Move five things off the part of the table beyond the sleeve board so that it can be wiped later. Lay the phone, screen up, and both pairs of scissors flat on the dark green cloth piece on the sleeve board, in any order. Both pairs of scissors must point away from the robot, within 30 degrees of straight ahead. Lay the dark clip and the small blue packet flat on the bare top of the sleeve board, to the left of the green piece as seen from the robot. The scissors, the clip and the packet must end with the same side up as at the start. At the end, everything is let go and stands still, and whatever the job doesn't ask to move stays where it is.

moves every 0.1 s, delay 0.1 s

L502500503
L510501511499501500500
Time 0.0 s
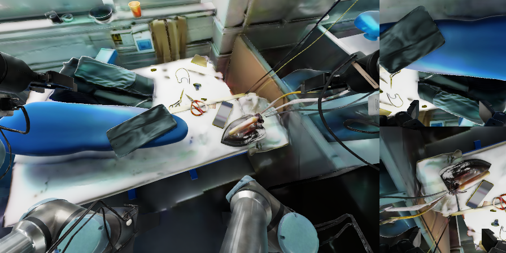C562 R592591329499589545400500498087 L406588326498588548400500495087

L521502524497503500500
L537504539495505499500
L554508555493507499500
L572514569491510499500
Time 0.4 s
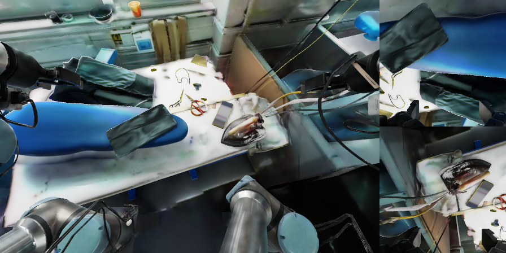C562 R592591329499589545400500498087 L410589331499589546400500496087

L591523580490511499500
L576520565492509500500
L590530569491510500500
L605542572490511500500
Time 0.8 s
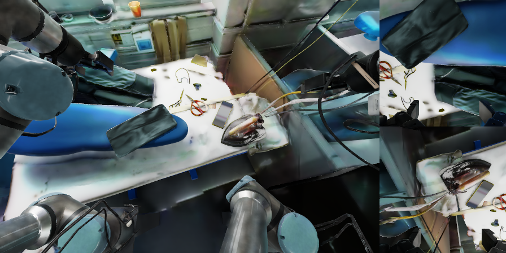C562 R592591329499589545400500498087 L428593348503592539400501504087

L587536557492509500500
L606550562490511501500
L623565561489512501500
L601555548491509501500
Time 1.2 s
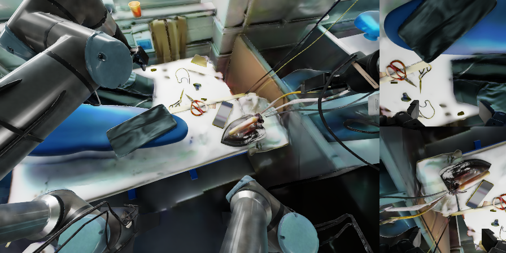C562 R592591329499589545400500498087 L451602364505595531401501513087

L619571547489511502500
L588555532492508502500
L607572531491509502500
L581557522493507502500
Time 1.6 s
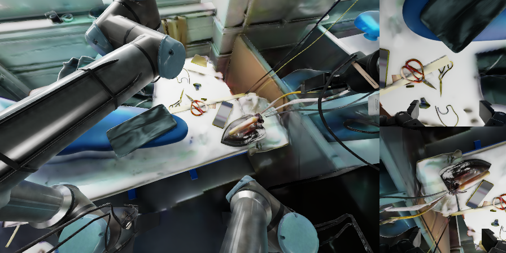C562 R592591329499589545400500498087 L476617376506597522402501521087

L602577520492508502500
L617595515490510503500
L597580510492508503500
L606595503491509503500
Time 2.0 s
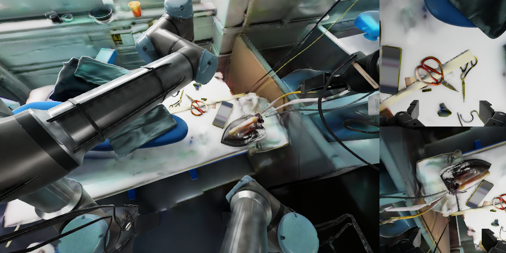C562 R592591329499589545400500498087 L500635381506599515404501527087

L577571500494507502500
L584583494493507503500
L587592488493508503500
L570575489494506503500
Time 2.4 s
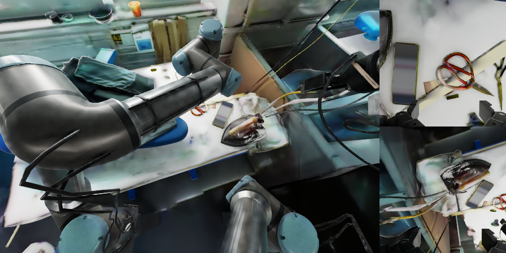C562 R592591329499589545400500498087 L521655382504600508406501534087

L570580485494506503500
L564577482495506503500
L557572482495505503500
L546558484496504502500
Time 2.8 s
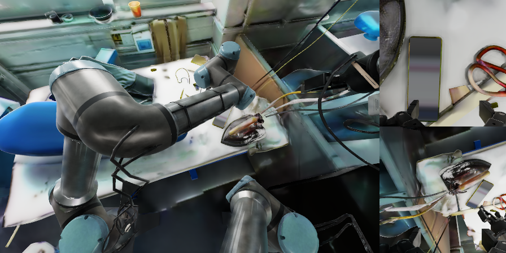C562 R592591329499589545400500498087 L538674379502600503408500539087

L531540488497503502500
L519524493
L510512496
L505506498
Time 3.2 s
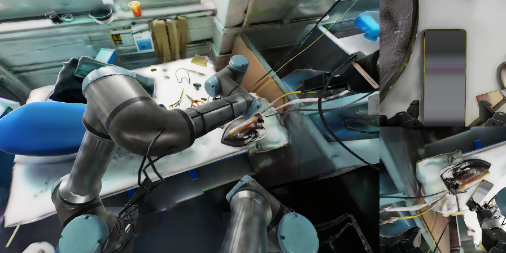C562 R592591329499589545400500498087 L547686376500600500409500541087

L503503499
L502501499
hold
hold
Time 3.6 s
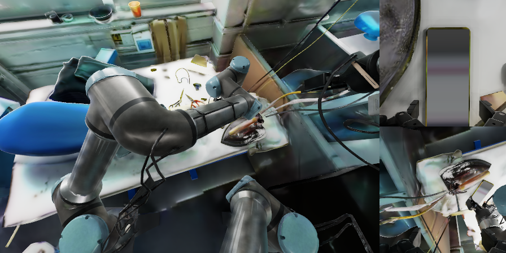C562 R592591329499589545400500498087 L548687376500600500409500542087

hold
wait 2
L500501500500500500491
L500502501500500500491
L500503501500500500491
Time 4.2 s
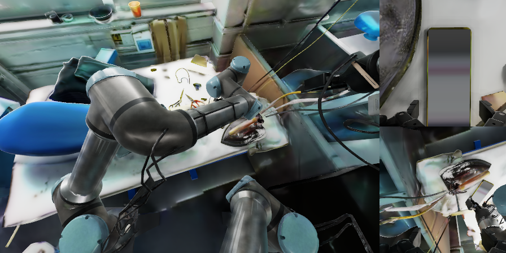C562 R592591329499589545400500498087 L548687376500600500409500542087

L500504501
L500503501
L500503501
L500503501
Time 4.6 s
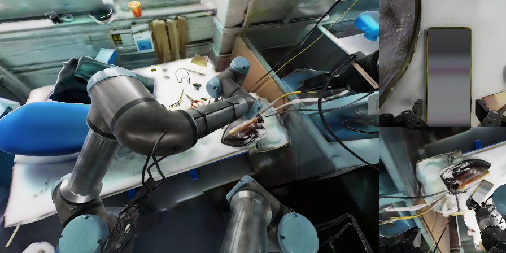C562 R592591329499589545400500498087 L548687376499600500409500542078

L500504501
L500504501
L500505501
L499505500
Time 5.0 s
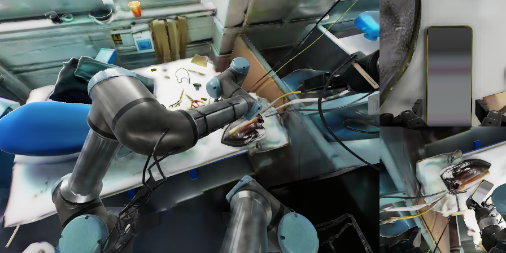C562 R592591329499589545400500498087 L548688376500600500409500542078

L499505500
L499505500
L499505500
L499505500
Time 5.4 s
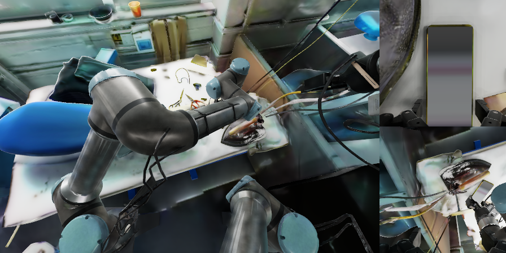C562 R592591329499589545400500498087 L548689376500600500409500542078

L499505500
L499505500
L499506500
L499506500
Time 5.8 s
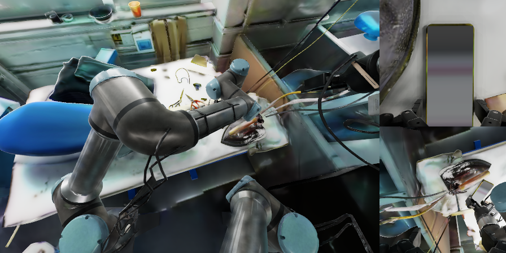C562 R592591329499589545400500498087 L548690376500600500409500542078

L499506500
L499505500
L499505500
L500500500
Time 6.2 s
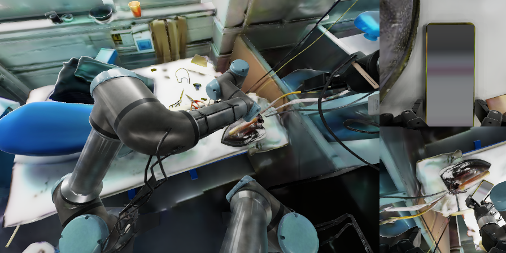C562 R592591329499589545400500498087 L548691376500600500409500542079

hold
L500499500
L499498499
hold
L500497500
L499496500
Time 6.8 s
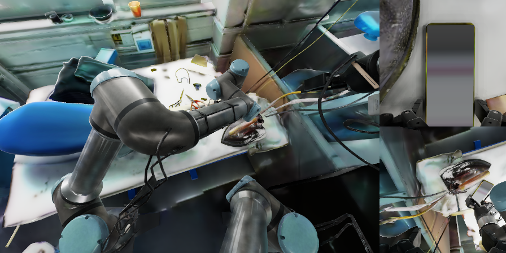C562 R592591329499589545400500498087 L548691376499600500409500542079

L499495500
L499495501
L500495501
L500496501
L500497501
